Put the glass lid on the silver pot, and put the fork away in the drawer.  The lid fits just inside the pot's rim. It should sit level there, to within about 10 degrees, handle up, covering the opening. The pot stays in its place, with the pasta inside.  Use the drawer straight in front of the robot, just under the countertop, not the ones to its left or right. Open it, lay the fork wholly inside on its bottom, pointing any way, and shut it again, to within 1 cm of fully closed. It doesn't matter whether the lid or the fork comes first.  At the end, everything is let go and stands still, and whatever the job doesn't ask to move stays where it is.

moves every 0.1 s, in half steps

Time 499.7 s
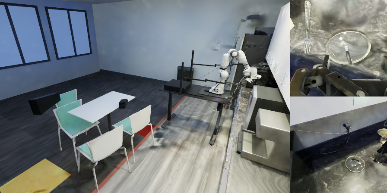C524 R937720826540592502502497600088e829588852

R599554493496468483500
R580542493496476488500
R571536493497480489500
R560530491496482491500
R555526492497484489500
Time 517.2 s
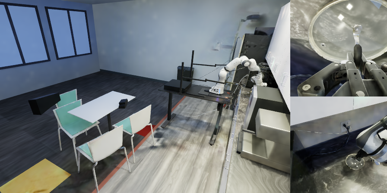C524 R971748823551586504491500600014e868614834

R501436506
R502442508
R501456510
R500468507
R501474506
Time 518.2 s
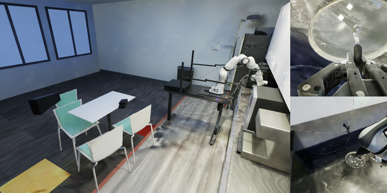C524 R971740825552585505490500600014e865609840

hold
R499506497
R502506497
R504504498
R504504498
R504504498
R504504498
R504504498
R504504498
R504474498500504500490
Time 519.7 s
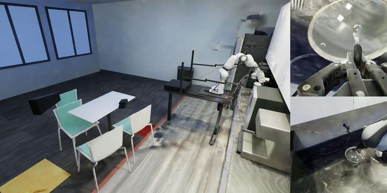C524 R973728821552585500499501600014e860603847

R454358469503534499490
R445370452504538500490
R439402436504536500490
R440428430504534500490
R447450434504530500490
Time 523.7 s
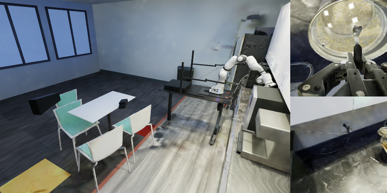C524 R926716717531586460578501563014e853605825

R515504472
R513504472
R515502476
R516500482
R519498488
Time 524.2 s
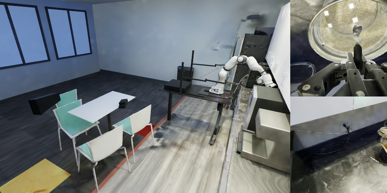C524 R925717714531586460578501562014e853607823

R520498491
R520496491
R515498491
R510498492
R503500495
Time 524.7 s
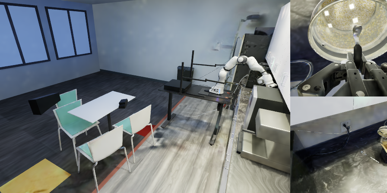C524 R927717713533585460577500563014e854607822

hold
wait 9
R501516503
R501530503
R502540501
R499538497
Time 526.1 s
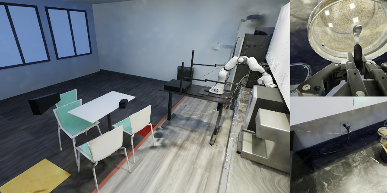C524 R928720714533586461577499564014e855608822

R500534493
R500526488
R503522488
R504518486
R503520488
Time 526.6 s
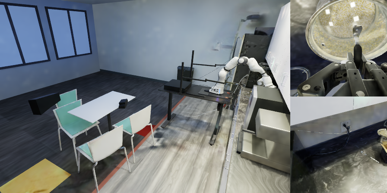C524 R928724714533586462577498564014e855610820

R500524488
R500526488
R499528490
R501528491
R500526493
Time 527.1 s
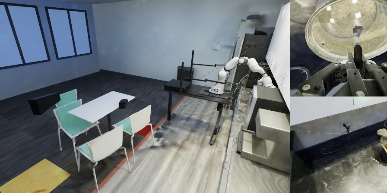C524 R928725714534586462577498564014e855611819

R500524493
R499518494
R500514496
R500514496
R500514496
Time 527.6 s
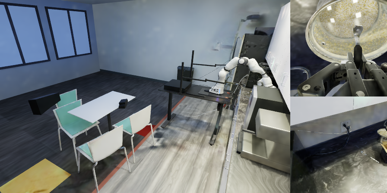C524 R928726713534585460577499564014e856612818

R499514497
R498514499
R499512502
R498510503
R498510503
R498510503
R498510503
R498510503
R498510503
R498510503
R498510503
R498510503
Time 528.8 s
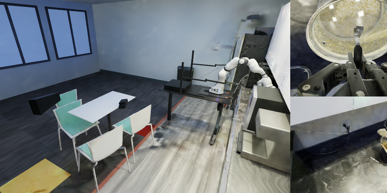C524 R928727712534585459577500563014e856612818

R498510503502500501529
R498510503502500501529
R498510503502500501528
R498498499500500500518
R500484496500500500509
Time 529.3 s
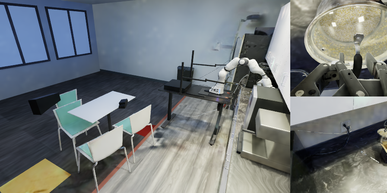C524 R928730713533586460577500564042e857613817

R499484497
R499484497
R498488499
R496490502
R497494505
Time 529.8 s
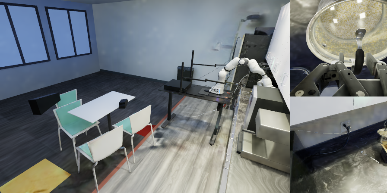C524 R928728712533585459577500563042e857613817

R497494508
R499496509
R493478515
R486460522
R476444530
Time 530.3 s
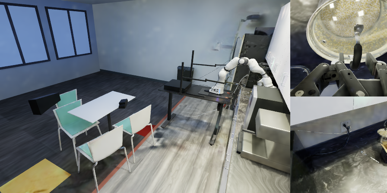C524 R928725712533585460577500564042e856611819

R468438539
R454444558
R446456568
R444468571
R447478566
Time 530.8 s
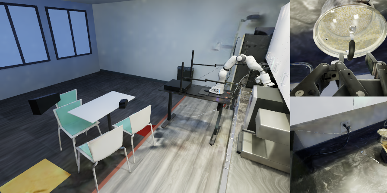C524 R922716720533586461577500564042e850603826

R453482556
R462484545
R469486535
R474488526494504499500
R477488521494504499500
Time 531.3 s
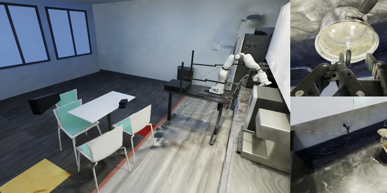C524 R917714727533587462577499564042e844598830

R481488519494504499500
R482488517494502499500
R482486517494502499500
R485488512494502499500
R489488507494502499500
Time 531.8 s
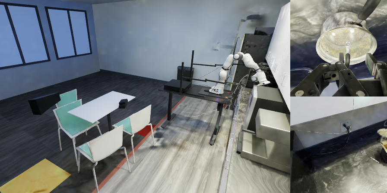C524 R914713730533587462577499564042e842596832

R493490503494502499500
R496490500494502499500
R497492498494502499500
R498492496494502499500
R498494499
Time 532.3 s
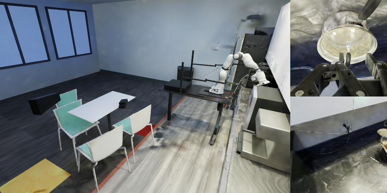C524 R914713730533586461577500564042e841596832

R500496500
hold
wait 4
Re500500500
R502498501500498500500e498500499
R503496502498494503500e497498501
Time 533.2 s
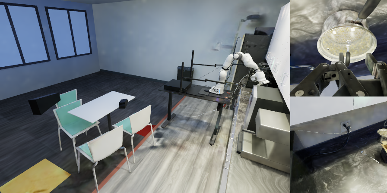C524 R914712730533585460577500564042e841595833

R507492504495490504500e494498501
R512490507492486505500e492496502
R514488511491482506500e491496504
R517486515490478508500e489494503
R518482516486474510500e486492503
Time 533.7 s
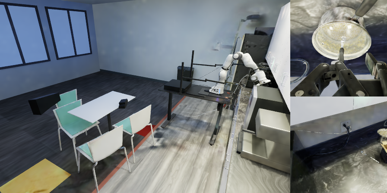C524 R918710732534585459569507572042e840595833

R521480520484470511500e483492504
R523478524484468511500e481492504
R526478530483464513500e480490506
R528474534480460513500e479490508
R530474538478458512500e478490509
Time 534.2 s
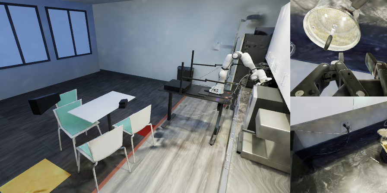C524 R923706737537583457552520583042e838594834

R532472546477456514500e476490508
R534474552476452516500e475488510
R532474558474450515500e474488512
R531474564474448515500e474488512
R531476571472446515500e473488514
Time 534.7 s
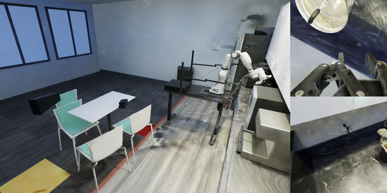C524 R933700750545578457518539590042e833592837

R527476578472442515500e472488515
R523480583470440514500e472488515
R519482590469440516500e470488517
R513486596468436518500e472488518
R507490599466436516500e471490520
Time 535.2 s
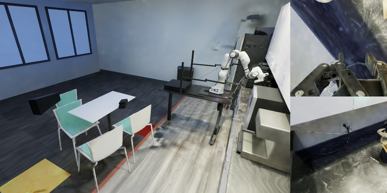C524 R940697770555575463479555581042e829590840

R498494600466434516500e471490520
R490498602465434518500e471490520
R480504603465432518500e470490521
R474506606465432518500e472492522
R464510603465432518500e473492523
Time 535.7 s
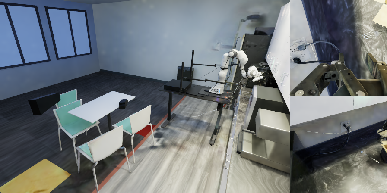C524 R939699794561575475442564550042e824588844

R456516597465432518500e475492525
R446520589467436519500e477494526
R437522581467436519500e479494527
R428524573467436519500e479494527
R422524564468438520500e479494527
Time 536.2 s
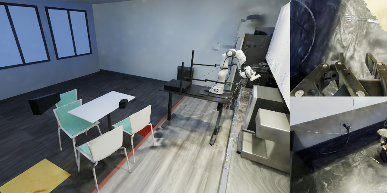C524 R927706815559580488420560506042e820587849

R418524552468440520500e479496527
R415524541470442521500e480496528
R416520532471446520500e480496528
R417518523471448520500e479496529
R417516516474450519500e478498531
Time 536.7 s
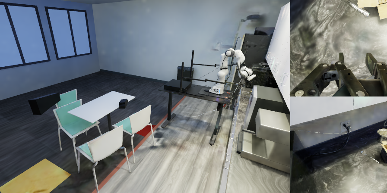C524 R908714826548588495418543462042e817586853

R416514509474452519500e478498531
R419512501475456517500e480498532
R422508493477460518500e480498532
R428504488478462517500e481498530
R433500482479464515500e482500529
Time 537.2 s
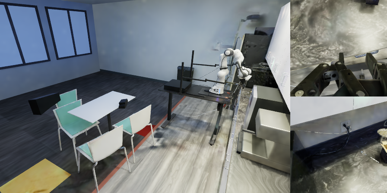C524 R890720828535594496429524434042e815586857

R441496477480468513500e482500529
R447494476482470514500e485500528
R453490473483472513500e486500526
R462488474485476509500e487500525
R473486476486482508500e486500522
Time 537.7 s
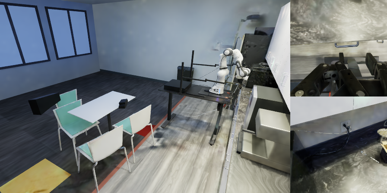C524 R877723826525596492442509419042e814586860

R479486477488486504500e487500520
R489484479491490504500e489500517
R501482484493494500500e491500514
R509482486494496499500e493500512
R511482486
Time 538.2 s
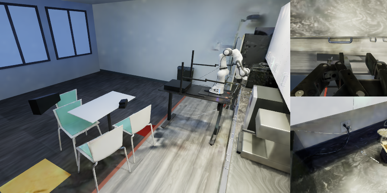C524 R873723825523597491447504415042e813586861

R511482486
R512482484
R512482484
R511484486
R510486488
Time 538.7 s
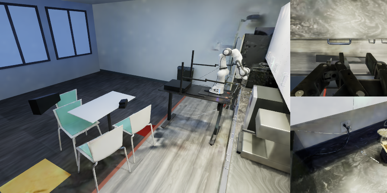C524 R874722824523597489447503415042e812586862

R510490492
R506496494
hold
hold
R497504501
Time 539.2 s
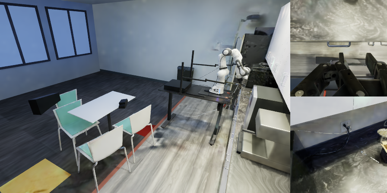C524 R875720823524596488447503415042e812586863

R497504501
R497504501
R498504499
R498504499
R498504499
R498504499
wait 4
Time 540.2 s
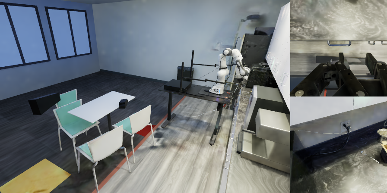C524 R875721823524597489447504415042e812586862

hold
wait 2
R498530499500500500484
R498560499500500500484
R498590499500500500488
R493582503
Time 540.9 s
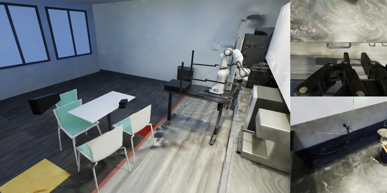C524 R876726822524596488446503416026e816586858

R491590506502498501484
R494594506502498501484
R496602507500498500487
R497582512
R499586516503500499490
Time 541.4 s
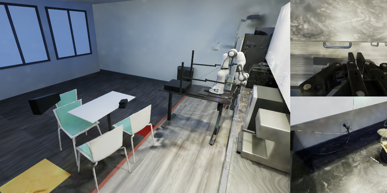C524 R875740822524596489447503415010e825588847

R503588514501500498490
R505592510500500496493
R505600508501500494500
R506606506500500493500
R504596505501498494500
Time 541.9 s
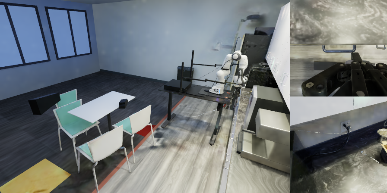C524 R876757822527596488445505416000e834594830

R506598509501496494500e525570367
R512600507501496494500
R511586505501496494500
R513586506e503586379
R516584505
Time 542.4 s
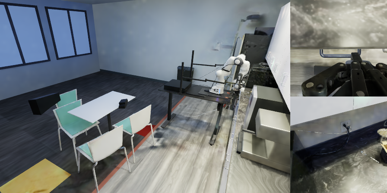C524 R878770822530595488446507416000e837604812

R519586500
R519582500e498594405
R512568503e491582421
R503562502501498506500
R502554501503502507500
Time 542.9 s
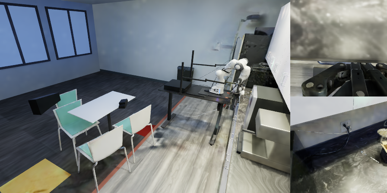C524 R881783821532594490449508414000e837619797

R502544501503504507500e483556452
R501538498502504508500e482550458
R499532497502508508500
R498530496503510511500
R499524497503512511500
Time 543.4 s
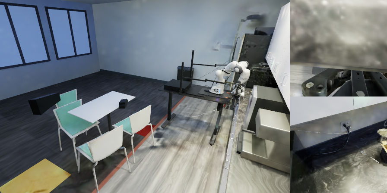C524 R881789822531595493452509413000e835626791

R500524500501512513500e486532477
R498524499503512514500e484532476
R498522496503514514500
R498518496503514511500
R498512499502514508500
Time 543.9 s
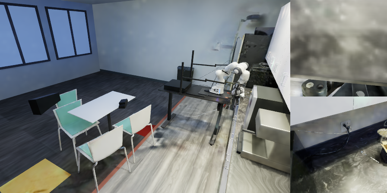C524 R881792822528596494452508413000e834630788

R500508500502512508500
R500508500500512507500
R500508500500512507500
R500508500500512507500
R500508500500512507500
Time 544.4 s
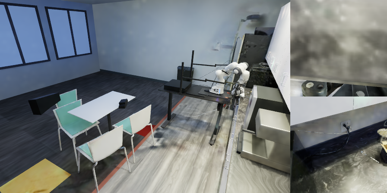C524 R881792822528596494452508413000e833630788

R500508500500512507500
R500508500501512506500
R500508500501512506500
R500508500501512506500
R500508500501512506500
R500508500501512506500
R492504505501512506500
R484502511503512507500
R474500515505512510500
R466500521507512511500e479502492
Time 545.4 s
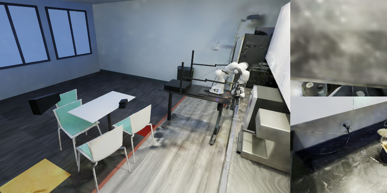C524 R881792822527596494452508413000e833631787

R454500528510510518500e486498496
R445498534515510526500
R434498541516510527500
R427498544518508528500
R434498541516508524500
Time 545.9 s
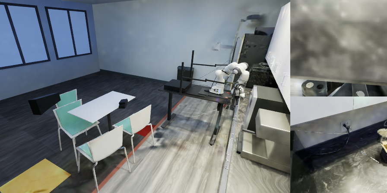C524 R878792823521598497450508413000e832631787

R434498541512508519500
R438498539508506514500
R438498539506506513500
R441498538506506513500
R438498539504506512500e485494498
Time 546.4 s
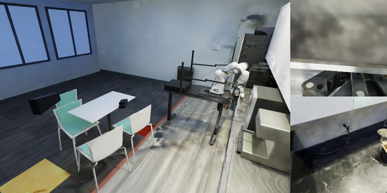C524 R875792825518598499450509414000e832630787

R437498541504506509500e477496495
R434498541504506509500
R435498540504508509500
R443498535504508509500
R450498530504508509500e479498496
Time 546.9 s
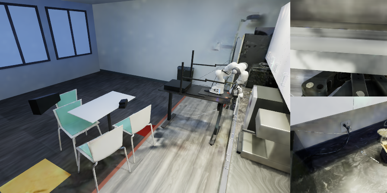C524 R871792827518598500450509414000e830631786

R458498526502508508500e485498498
R462498523502508508500
R463498524502508508500
R463498524502506508500
R465498523502506508500
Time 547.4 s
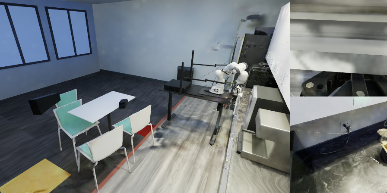C524 R870792828517599499450508414000e828631786

R469498519503506507500
R477496514503506507500
R484496511504506505500
R491496506502504504500
R492496505
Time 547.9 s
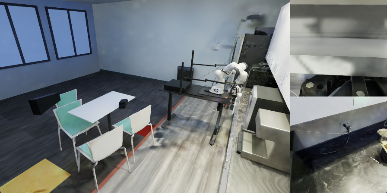C524 R867792830515599500447508415000e828631786

R494496506
R494496506
R494496506
R495496504
R495496504
R495496504
R495496504
R495496504
R495496504
R488488504
R482478505503500502500
R482464503
R480450502
R478426498e475418543
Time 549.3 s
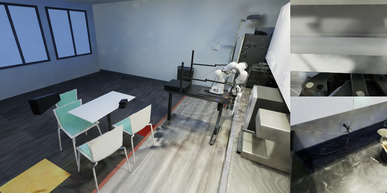C524 R866790831514599501446509416000e827628787

R477408495e473398561
R485396483
R499388468493498496500
R507380462490498494500
R511374460488496493500
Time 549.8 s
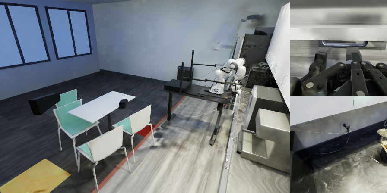C524 R862775833513599505446512417000e822614797

R514368459484498492500
R516364456480498490500e503360695
R544368445472502480540
R570372433466502472540
R558406437470500476537
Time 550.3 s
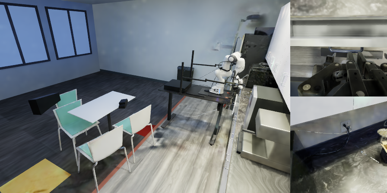C524 R868756831524597498447511416017e820596819

R540436447479500484528e503452608
R522460457485500493519
R512476465492500497510
R514484471494498499500
R519484474
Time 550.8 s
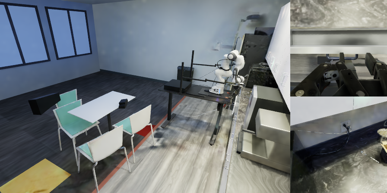C524 R869751828527596492446508416041e820591829

R523484474
R523484474
R523486474
R520488479
R515492488
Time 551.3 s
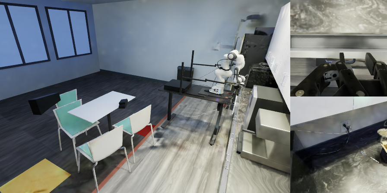C524 R871750825528595490447507415041e820590831

R509496496
R503500502
R500502504
R500502504
R500502504
R500502504
R500502504
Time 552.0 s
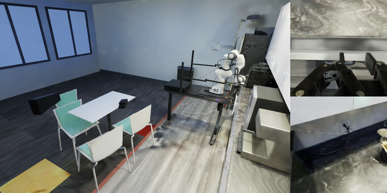C524 R872749824528595490448507415041e821590832

hold
hold
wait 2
R504502500e495502492
R522500502499498494500e493504484
R549498505497496489500e488508471
